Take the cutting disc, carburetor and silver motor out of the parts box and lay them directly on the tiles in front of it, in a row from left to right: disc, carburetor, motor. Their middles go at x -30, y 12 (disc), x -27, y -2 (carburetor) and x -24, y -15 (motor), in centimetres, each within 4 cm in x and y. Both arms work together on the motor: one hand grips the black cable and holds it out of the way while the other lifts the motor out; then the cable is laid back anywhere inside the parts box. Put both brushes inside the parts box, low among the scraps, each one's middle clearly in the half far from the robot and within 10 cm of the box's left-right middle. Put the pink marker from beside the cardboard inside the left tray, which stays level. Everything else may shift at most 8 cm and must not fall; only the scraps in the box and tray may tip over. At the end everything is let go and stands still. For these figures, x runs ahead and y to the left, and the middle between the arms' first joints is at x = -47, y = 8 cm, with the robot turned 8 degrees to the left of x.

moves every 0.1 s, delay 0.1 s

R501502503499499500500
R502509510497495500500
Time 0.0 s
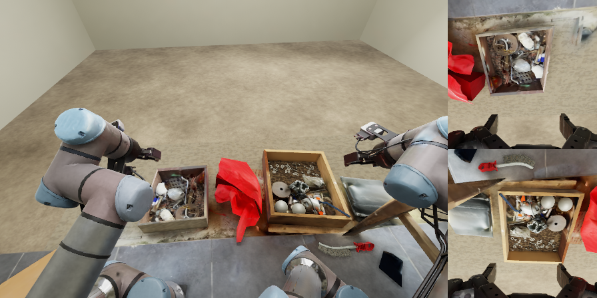C546 R615628354504588548400501507087 L430628361501588548400500501087

R504520522493489500500
R505535537489482500500
R503552552485475500500
R498571566482469499500
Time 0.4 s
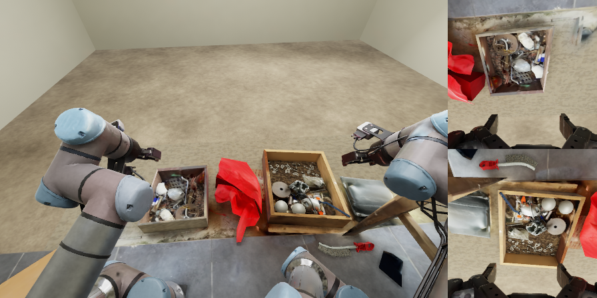C546 R616634359500591542400501497087 L430628361501588548400500501087

R489590576479463499500
R477607581477459499500
R478588563482467499500
R468598562481465498500
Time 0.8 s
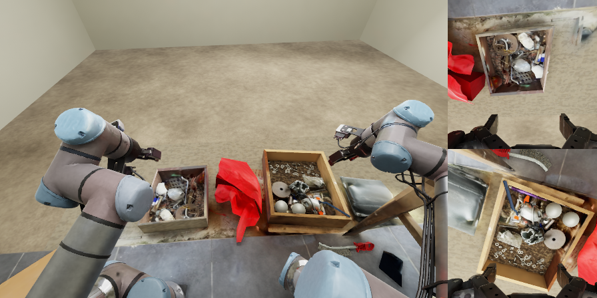C546 R614652375491596526404499471087 L430628361501588548400500501087

R458608558481464498500
R464587544485471498500
R456597542484469498500
R452601536484469498500
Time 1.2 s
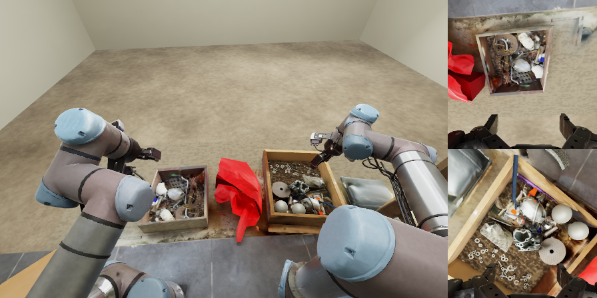C546 R606675388487599508416493446087 L430628361501588548400500501087

R448603531484469498500
R450596524486472498500
R460577516489478499500
R473552510493485499500
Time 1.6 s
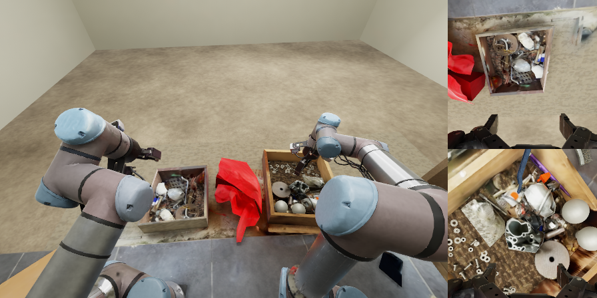C546 R595699396488599492431486429087 L430628361501588548400500501087

R484531505496491500500
R492516503498495500500
R496508502
R498503502
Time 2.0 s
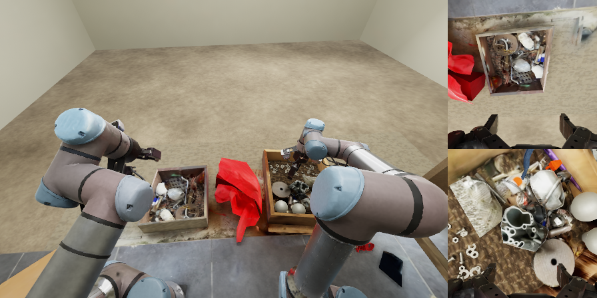C546 R590708398489598486439482423087 L430628361501588548400500501087

R499502501
R500501501
hold
hold
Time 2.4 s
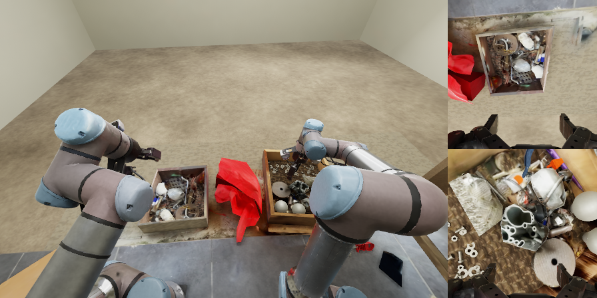C546 R589709398489598486439482422087 L430628361501588548400500501087

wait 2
R499503498494501505491
R497507497487501510491
R495510495481501514482
R494513494477501518482
R494514493475500519478
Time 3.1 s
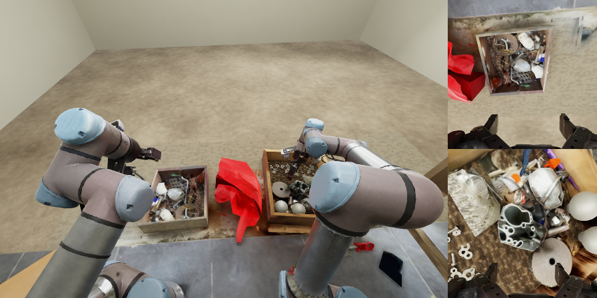C546 R589711398483596478441472425080 L430628361501588548400500501087

R494514493473500520482
R493514493473500520478
R493514493473501521482
R493513493473501521477
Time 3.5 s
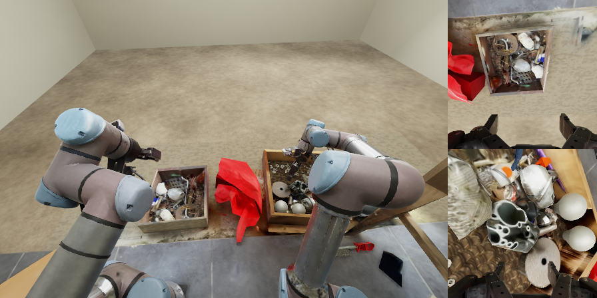C546 R587715396466583456448445435060 L430628361501588548400500501087

R493513492473501521482
R493513491476501518482
R492513491479500516486
R491514489485500511491
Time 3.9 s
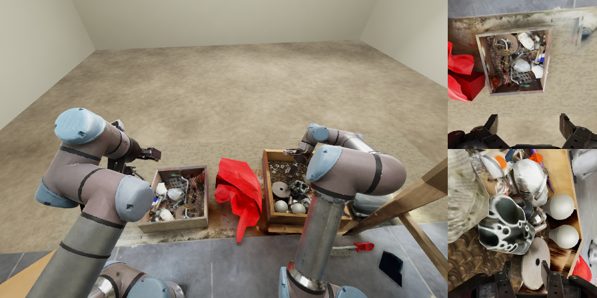C546 R586717394454568442458426447044 L430628361501588548400500501087

R490515487490500507500
R489515486495500504500
R488515485497500502500
R490511487
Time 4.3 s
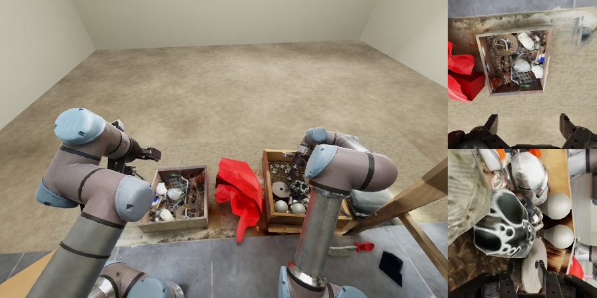C546 R584721391450558436464419455038 L430628361501588548400500501087

R492508491
R498501498500501500462
R502495503500501500462
R503494504500501500462
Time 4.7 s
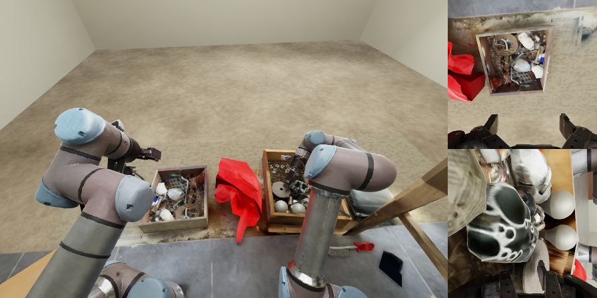C546 R582723390449557435464418455038 L430628361501588548400500501087

R503494504
R502472503500500500470
R500451501500500500485
R496431495500500500487
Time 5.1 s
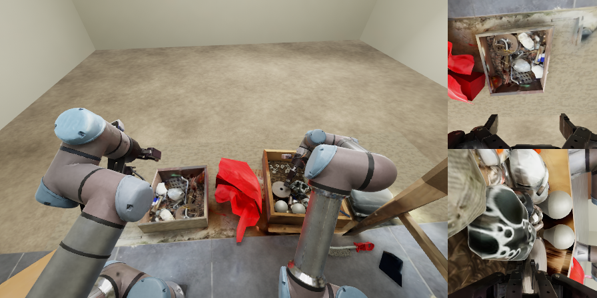C546 R583721391449557436464418456011 L430628361501588548400500501087

R492417489501500500489
R485414478500500500493
R486433480
R481434473
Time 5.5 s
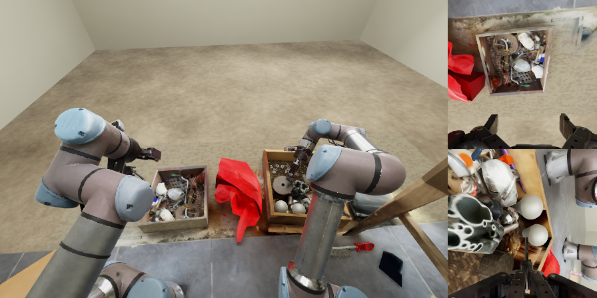C546 R581703389449557436464418455004 L430628361501588548400500501087

R485454479
R488469484
R492482490
R495491494
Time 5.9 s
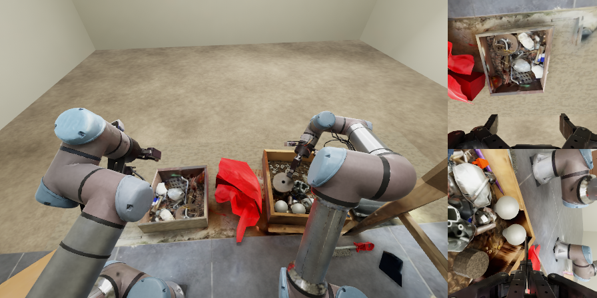C546 R578691384449557436464418456004 L430628361501588548400500501087

R497495496
R498497497
R499498498
hold
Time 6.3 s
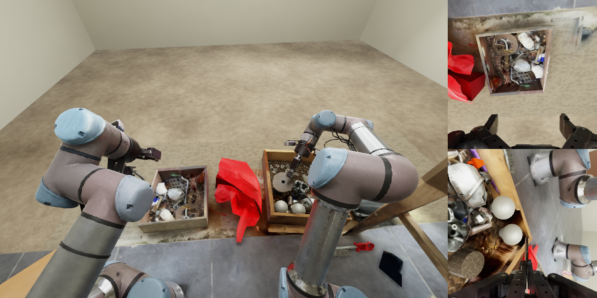C546 R577689383449557436464418456004 L430628361501588548400500501087

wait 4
R498501499
R492500493501501500496
R482499483501503500496
R470498472501505499496
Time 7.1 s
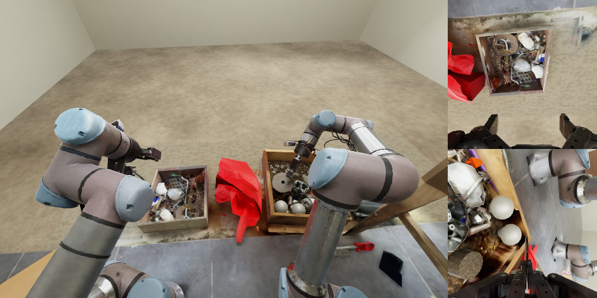C546 R576689382449557436464418456003 L430628361501588548400500501087

R458498458501507499496
R448499445501509498496
R439501432501511499496
R433505420501512499496
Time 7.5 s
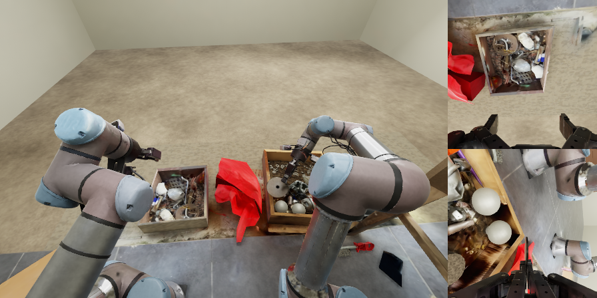C546 R567689373446558439461419457003 L430628361501588548400500501087

R429509410501513499496
R427514402501513500496
R428519396500513500496
R431523393500513501496
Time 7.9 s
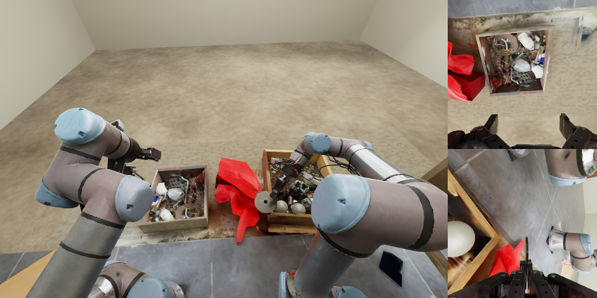C546 R550690353441559445456419461003 L430628361501588548400500501087

R436527394500513501496
R442529397500512501496
R449530405499511501496
R458529416499509502496
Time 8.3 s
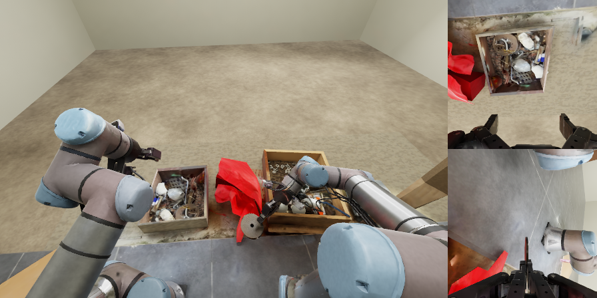C546 R534696328435559452452419466003 L430628361501588548400500501087

R467525431499507502496
R476519449499505501496
R485513467500503501496
R491508481
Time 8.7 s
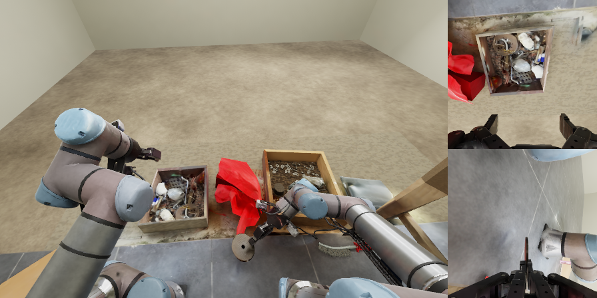C546 R525702311431557456451418469003 L430628361501588548400500501087

R496504491
R498502496
hold
hold
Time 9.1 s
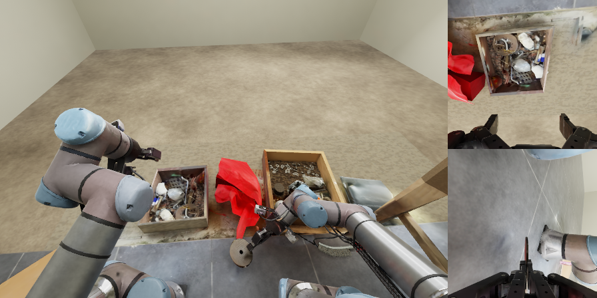C546 R523703308430557457451418470003 L430628361501588548400500501087

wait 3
R500506500
R500512500
R500518500
R500521500
R500523500
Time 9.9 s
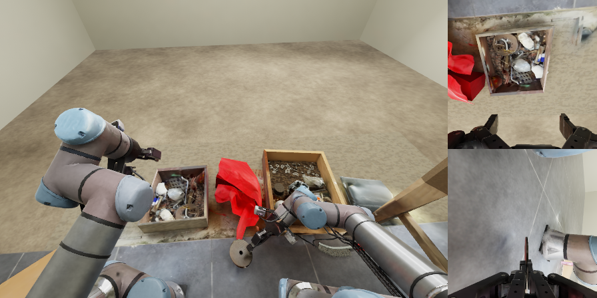C546 R523705308430557457451418470003 L430628361501588548400500501087

R500524500
R500525500
R500525499
R500525499
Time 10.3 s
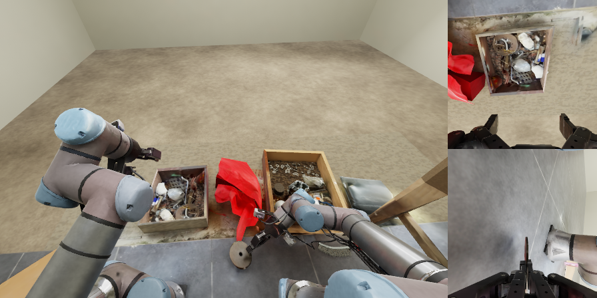C546 R523711308430557457451418470003 L430628361501588548400500501087

R500525499
R500521500
R500519500
R500518500
